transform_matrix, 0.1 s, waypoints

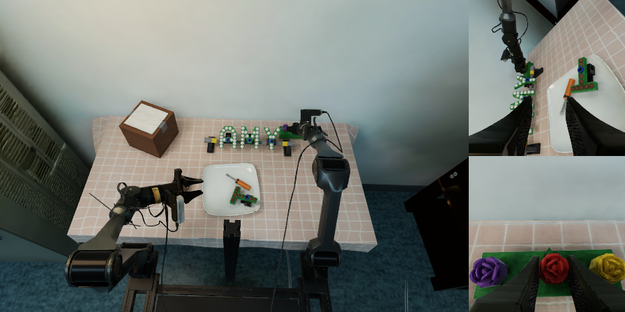R 596 -309 61, 70 -1 -71, 0 -100 2, 28. L 205 109 208, 38 -87 -32, -64 0 -77, 34. Camera -190 -1 1019, 54 -1 -84, 1 -100 2
right matrix: 0.711 -0.001 0.703 0.596 0.011 -1.000 -0.012 -0.309 0.703 0.016 -0.711 0.061; gripper: 0.028
left matrix: -0.669 -0.637 0.383 0.205 -0.499 0.005 -0.866 0.109 0.550 -0.771 -0.321 0.208; gripper: 0.034

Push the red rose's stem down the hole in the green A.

right matrix: 0.701 0.002 0.713 0.596 0.006 -1.000 -0.003 -0.305 0.713 0.006 -0.701 0.099; gripper: 0.026
left matrix: -0.673 -0.634 0.380 0.204 -0.498 0.008 -0.867 0.109 0.547 -0.773 -0.321 0.208; gripper: 0.035
